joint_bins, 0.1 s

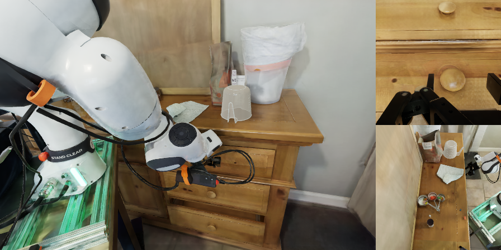R joints -74 58 36 -144 -38 189 -67, 443 -26 -151, 35 50 -79, -81 58 0, 69. Camera 234 -586 355, 23 85 -47, 95 -31 -10

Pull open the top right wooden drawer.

138 131 126 132 133 132 128 203
